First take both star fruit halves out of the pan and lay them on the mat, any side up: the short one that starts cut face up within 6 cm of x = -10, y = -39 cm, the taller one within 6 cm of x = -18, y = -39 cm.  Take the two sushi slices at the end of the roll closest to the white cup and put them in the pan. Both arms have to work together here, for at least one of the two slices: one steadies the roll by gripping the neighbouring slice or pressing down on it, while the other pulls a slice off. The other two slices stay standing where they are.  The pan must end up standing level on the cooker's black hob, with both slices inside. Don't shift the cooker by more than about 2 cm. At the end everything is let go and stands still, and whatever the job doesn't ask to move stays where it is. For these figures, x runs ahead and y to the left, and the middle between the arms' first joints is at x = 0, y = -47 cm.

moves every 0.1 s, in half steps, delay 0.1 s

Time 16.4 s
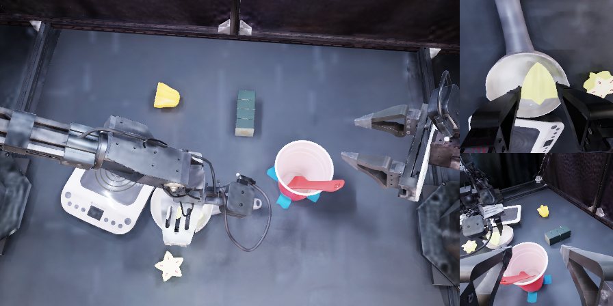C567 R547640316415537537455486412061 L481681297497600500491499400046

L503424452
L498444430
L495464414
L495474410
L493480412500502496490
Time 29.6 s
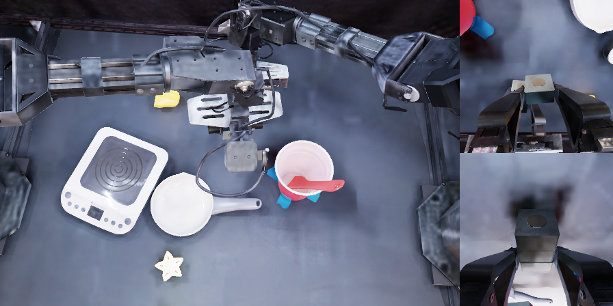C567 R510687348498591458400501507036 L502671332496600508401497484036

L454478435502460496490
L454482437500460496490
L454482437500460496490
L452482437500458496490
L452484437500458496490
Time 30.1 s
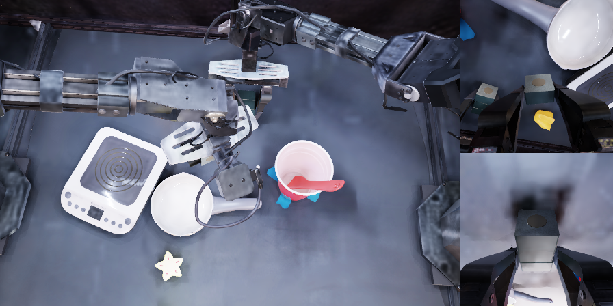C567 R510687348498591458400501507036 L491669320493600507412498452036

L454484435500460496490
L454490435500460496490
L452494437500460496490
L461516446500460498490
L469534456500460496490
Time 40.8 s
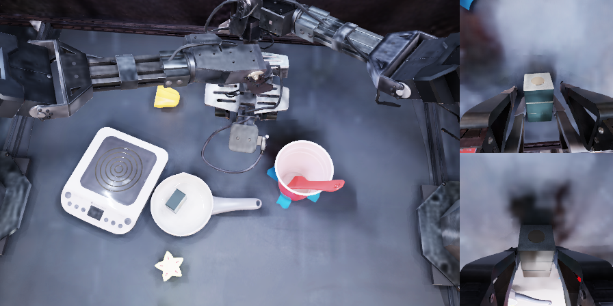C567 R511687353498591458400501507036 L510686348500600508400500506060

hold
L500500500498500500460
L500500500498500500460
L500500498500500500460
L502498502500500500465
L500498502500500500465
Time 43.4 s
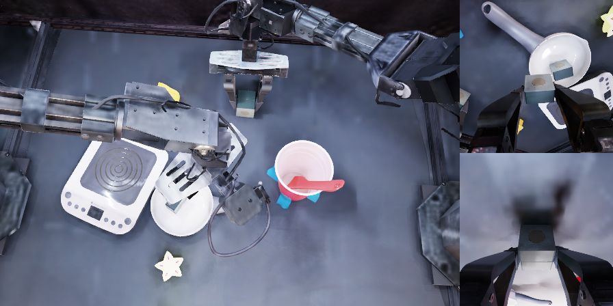C567 R511687353498591458400501507036 L487668305492600505431498428036

L471534450500462498490
L482526471500474498490
L493520486500488496490
L498520496
L498530498
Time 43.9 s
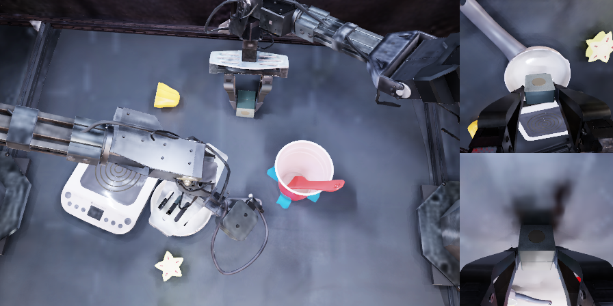C567 R511687353498591458400501507036 L483674299492600504445499417036

L498534498
L496530498
L496530498
L496530498
L496530498
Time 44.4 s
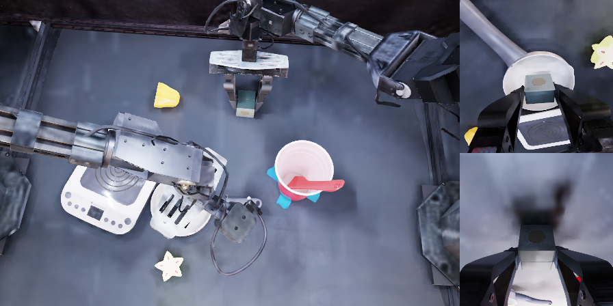C567 R511687353498591458400501507036 L484678299494600504445500416036

L496528498
L496526498
L494528498
L494526498
L494520498
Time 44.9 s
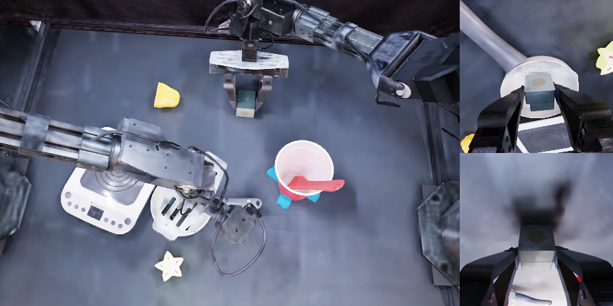C567 R511687353498591458400501507036 L484682299494600504445500416036

L496512498
L496510498
L496508498
L496508498
L496508498
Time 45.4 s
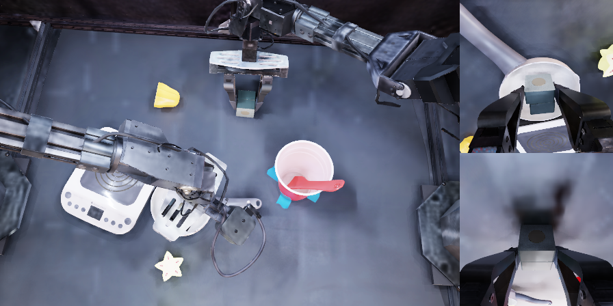C567 R511687353498591458400501507036 L483684299493600504445499416036

L498506500
hold
hold
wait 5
R502500500500500500525 L500498500500500500517
R500500500500500500525 L500498500500500500517
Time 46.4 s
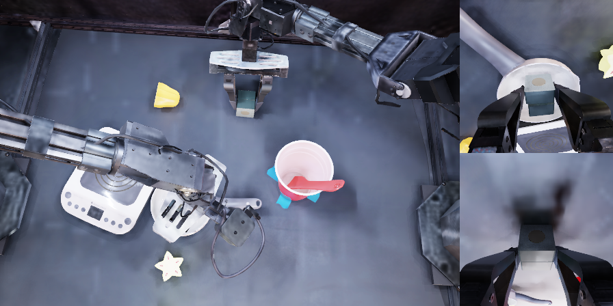C567 R511687353498591458400501507037 L483684299493600504445499416037

R502500500500500500522 L500500500500500500514
R500500500500500500505
hold
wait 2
R502482504 L500470500
R500462508 L500442500
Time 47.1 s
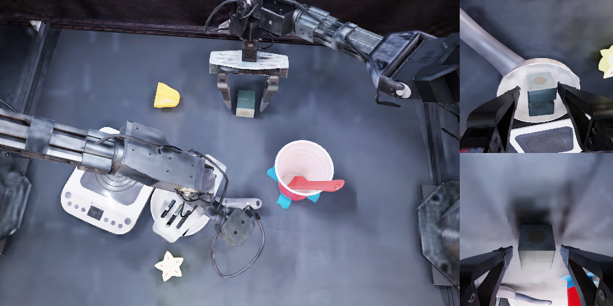C567 R511687353499591458400502507060 L483684299492600504445499416051

R499444512 L510428499500490492500
R501434514 L524422499497480482500
R501432518 L538438500494470474500
R501426518 L548452503492464472500
R509426517 L555468509492462470500
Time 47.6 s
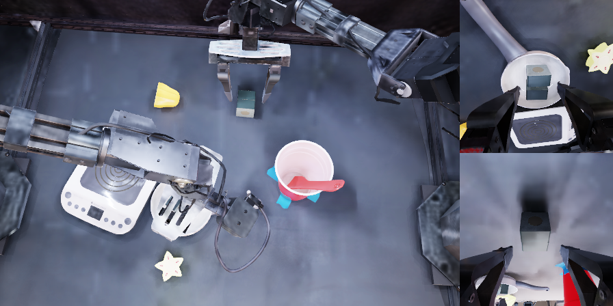C567 R511677355500590456400503506060 L485675298498600501458500409051

R517428515 L561474510492460470500
R523434515 L559478508494464470500
R527446512 L553482509494468474500
R527456508 L545484507495474478500
R518470505 L531484508497484484500
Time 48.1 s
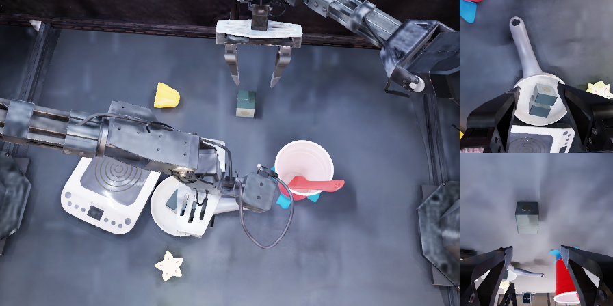C567 R515668357499590457400502507060 L494674299513599499481501402051

R516476503 L524486507497486486500
R518480501 L524488507497486488500
R520480501 L522490507497486488500
R520478503 L523490509497486490500
R518480503 L520492507497486490500
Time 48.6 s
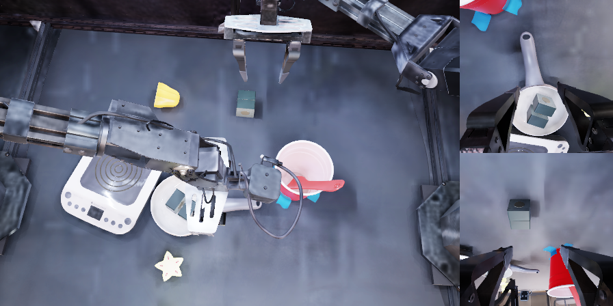C567 R518665357499590457400503507060 L498674299520598499491500400051

R518482505 L521494509497486490500
R514482505 L519494509500490492500
R510486503 L512496507500494494500
R506488502 L508496506
R504488502 L506496508
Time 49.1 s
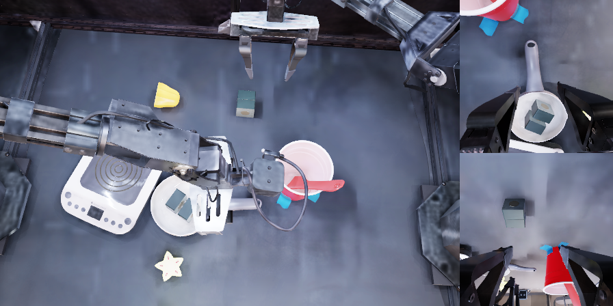C567 R521664357499590457400502507060 L501673299524597499498499400051

R504488502 L504496508
R504488502 L502496506
R502494502 L502496506
R502496502 L502498504
hold
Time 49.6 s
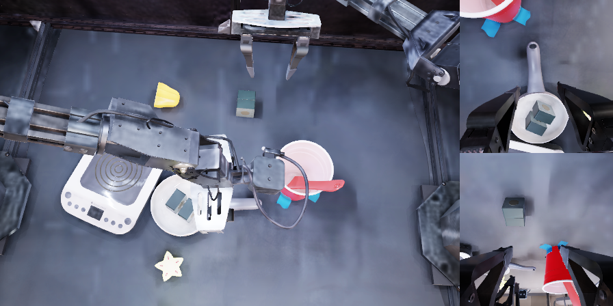C567 R521662357499590457400502507060 L501673300525597499499499400051

hold
hold
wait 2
L500518502
L500534504
L498538504
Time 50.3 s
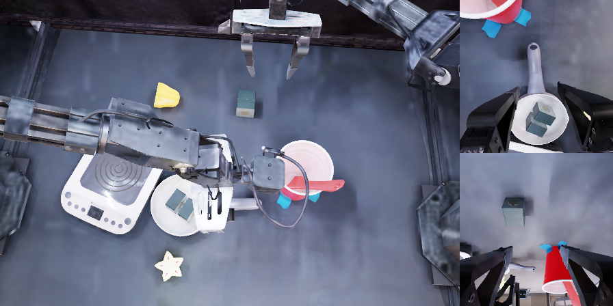C567 R521662357499591458400502507060 L502674300526596499499499400051

L494542504
L496538502
L496534500
L498530500
L498526500
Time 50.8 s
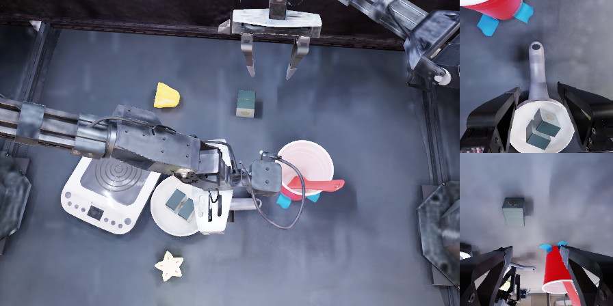C567 R521662357499591458400502507060 L502680301527596499500499400051

L496528500
L496526498
L494526500
L496520500
L494516500
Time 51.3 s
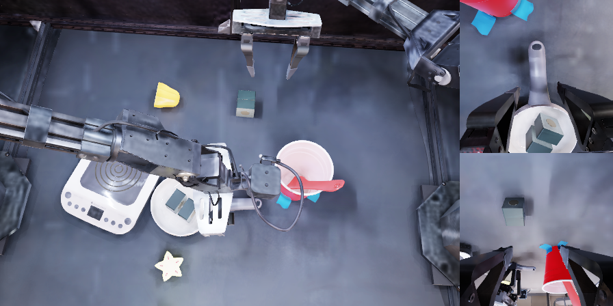C567 R521662357498591458400502507060 L502684301527596499500499400051

L496510500
L496510500
L496510500
L496510500
L496506500
L498504500
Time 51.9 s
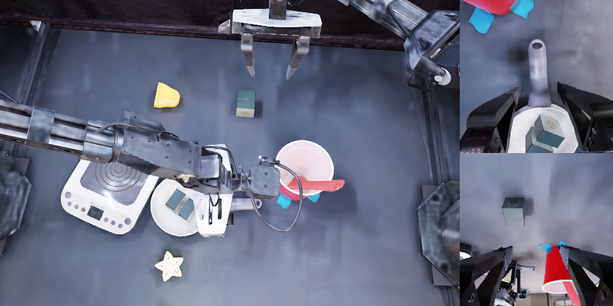C567 R521662357499591458400502507060 L501685301526597499500499400051

hold
hold
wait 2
L500500500500498500460
L500500500500498500460
L502500500500498500462
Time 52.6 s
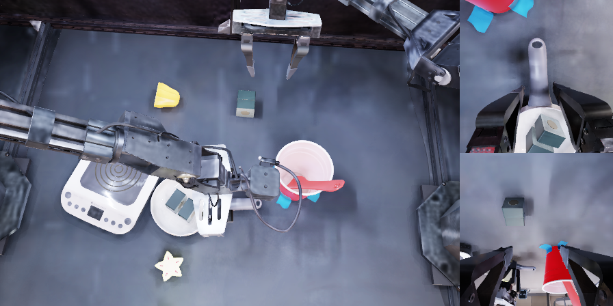C567 R521662357499591458400502507060 L501685301526597499499499400033

L500500500500498500474
L500500500500498500474
L500500498500500500474
L500484498
L500468498
